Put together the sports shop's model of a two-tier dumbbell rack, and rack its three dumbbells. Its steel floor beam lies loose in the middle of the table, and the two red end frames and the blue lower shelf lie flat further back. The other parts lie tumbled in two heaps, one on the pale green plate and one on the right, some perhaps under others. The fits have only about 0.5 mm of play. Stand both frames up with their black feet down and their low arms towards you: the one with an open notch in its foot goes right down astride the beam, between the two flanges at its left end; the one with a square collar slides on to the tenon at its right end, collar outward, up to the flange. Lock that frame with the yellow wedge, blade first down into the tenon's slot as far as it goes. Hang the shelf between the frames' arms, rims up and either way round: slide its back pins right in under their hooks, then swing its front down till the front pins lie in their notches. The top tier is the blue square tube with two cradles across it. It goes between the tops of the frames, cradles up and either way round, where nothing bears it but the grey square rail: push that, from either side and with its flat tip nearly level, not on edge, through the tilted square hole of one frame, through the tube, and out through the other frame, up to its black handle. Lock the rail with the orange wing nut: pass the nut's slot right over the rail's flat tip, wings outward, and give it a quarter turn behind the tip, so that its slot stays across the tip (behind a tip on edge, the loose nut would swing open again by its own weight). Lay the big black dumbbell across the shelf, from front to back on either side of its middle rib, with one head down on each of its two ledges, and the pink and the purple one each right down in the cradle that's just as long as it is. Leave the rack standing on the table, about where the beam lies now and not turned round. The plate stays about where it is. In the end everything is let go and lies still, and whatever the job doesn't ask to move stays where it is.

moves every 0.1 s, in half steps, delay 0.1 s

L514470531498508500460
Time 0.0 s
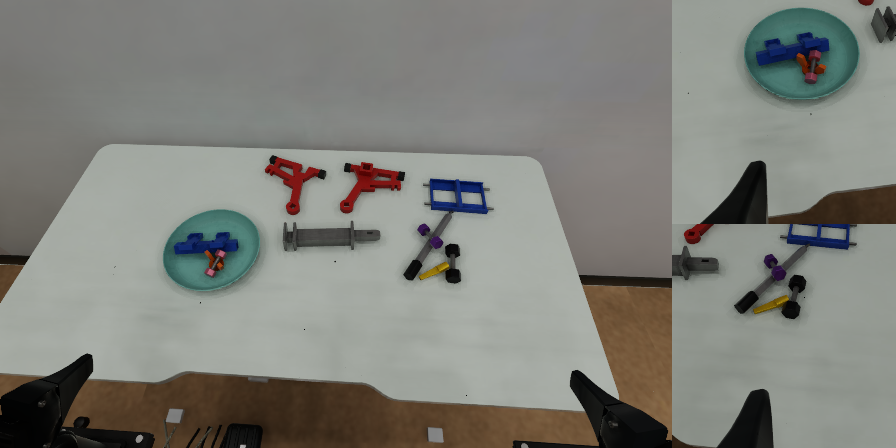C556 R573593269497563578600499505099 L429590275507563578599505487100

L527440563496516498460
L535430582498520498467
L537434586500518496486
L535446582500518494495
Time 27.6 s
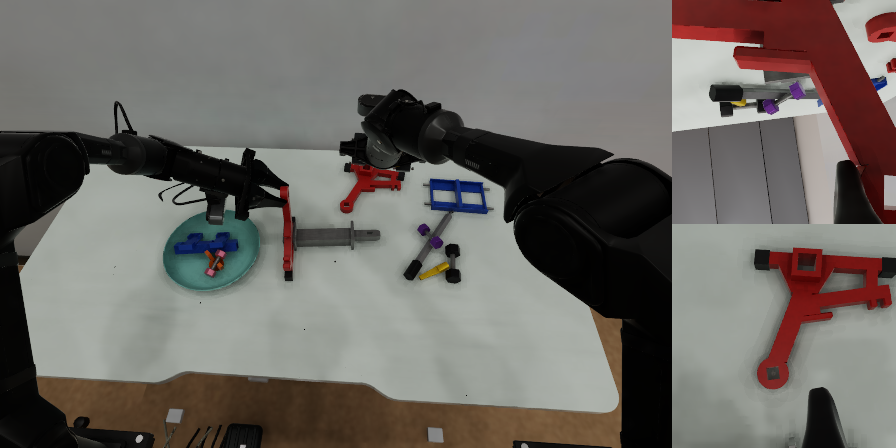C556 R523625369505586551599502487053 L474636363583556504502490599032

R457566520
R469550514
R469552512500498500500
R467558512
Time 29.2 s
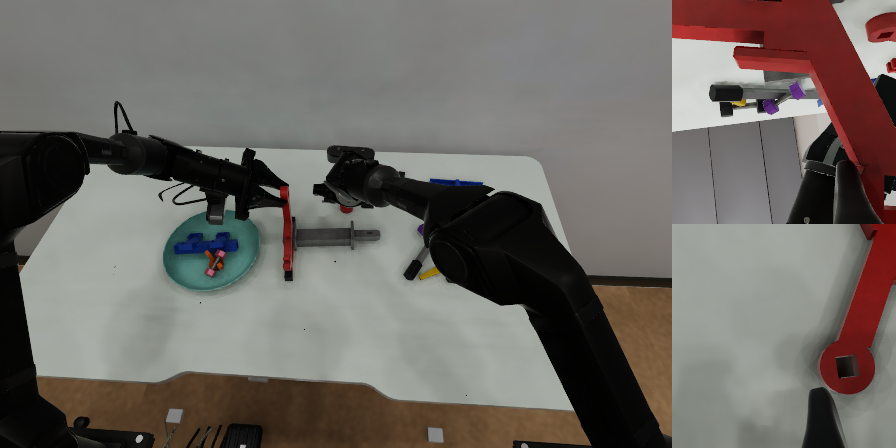C556 R510654372506587549599500488053 L474636363583556504502490599032

R490510503
R492504504
R494500504
R494498504
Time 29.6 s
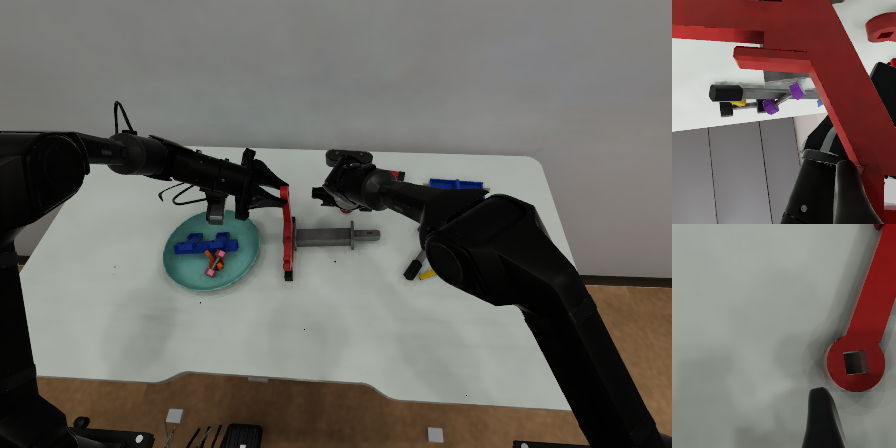C556 R510656371506587549599500488053 L474636363583556504502490599032

R494498504
R494498504
R496498502
hold
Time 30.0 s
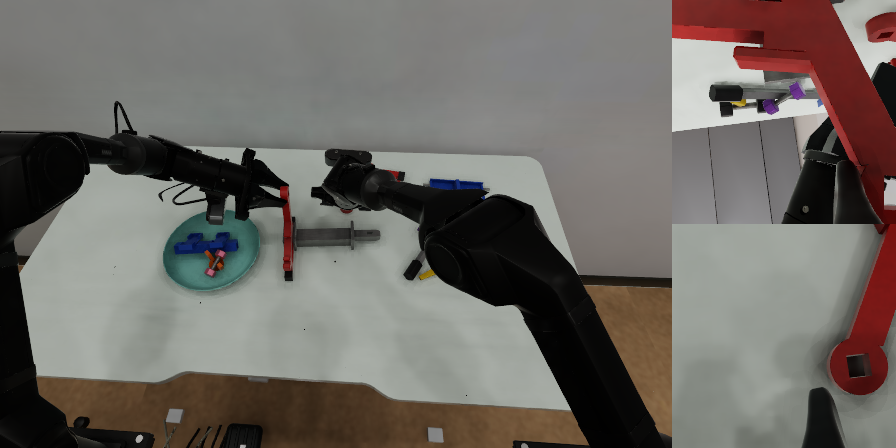C556 R509655372506587550599500489053 L474636363583556504502490599032

hold
hold
hold
R505520510496502498500
R509534516
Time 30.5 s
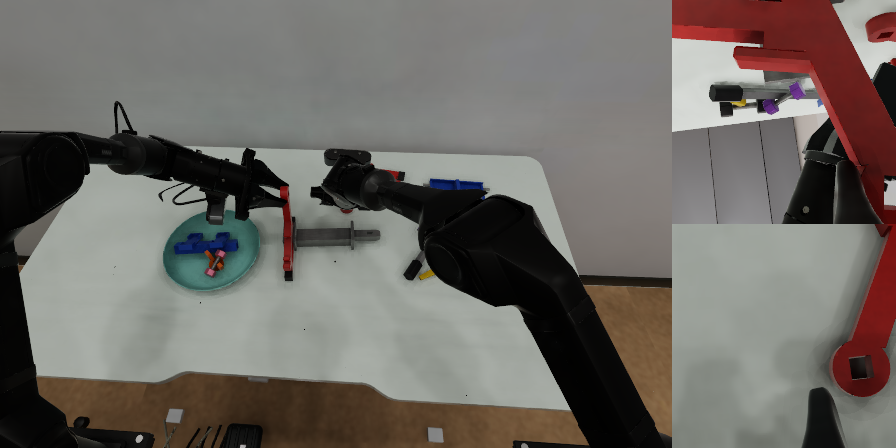C556 R509655372505586550599500489053 L474636363583556504502490599032

R513542517494502498500
R517534509494502496500
R517528511496502498500
R513522511
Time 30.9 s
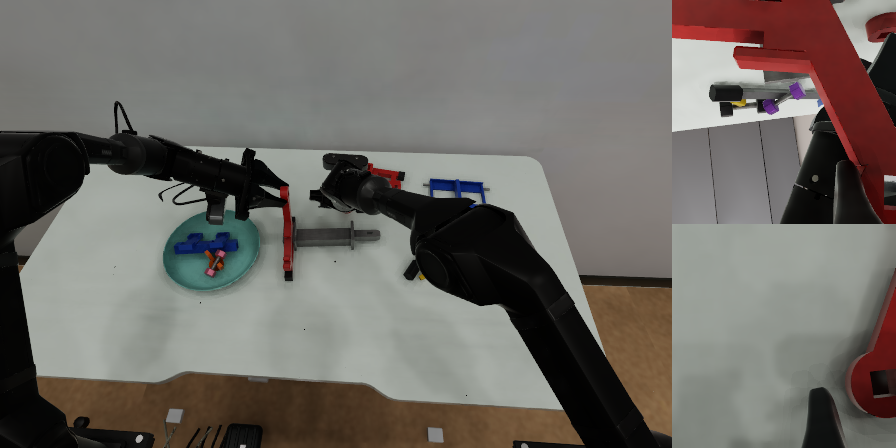C556 R508661374505587550599500489053 L474636363583556504502490599032

R509520512
R509518510
R509518510
R511516509
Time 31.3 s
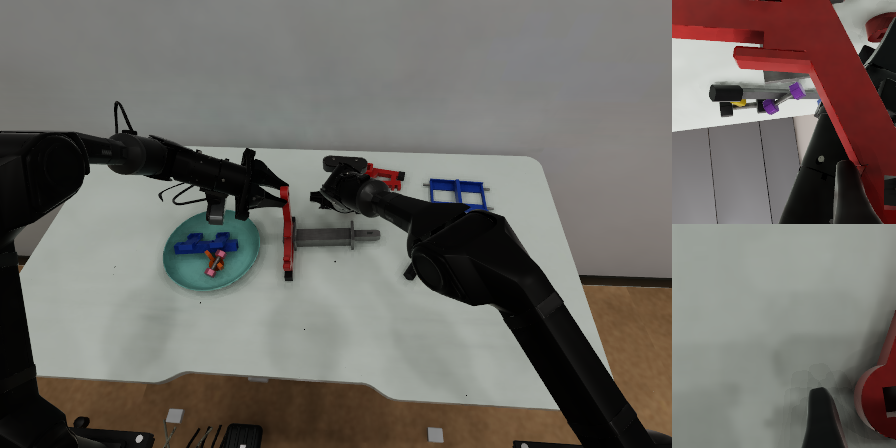C556 R508664376505586550599500490053 L474636363583556504502490599032

R511518509
R512514505
R512510501
R512504499
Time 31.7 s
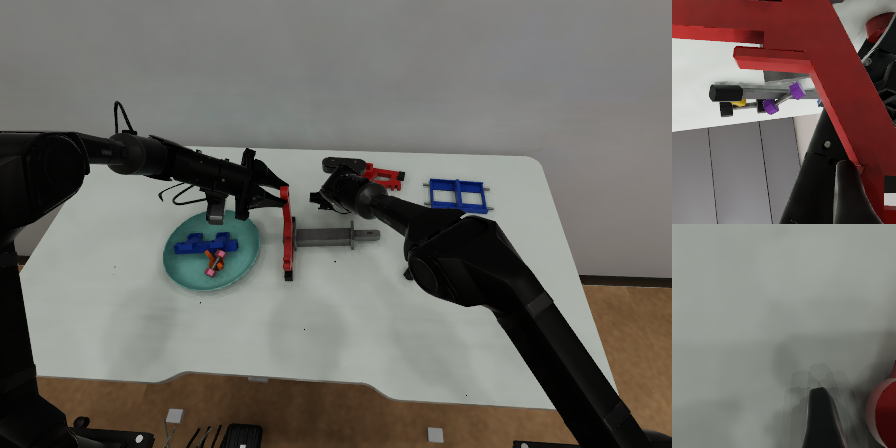C556 R508667378505586550599500490053 L474636363583556504502490599032

R512502499
R512500499
R512502499
R510500501
R508500502
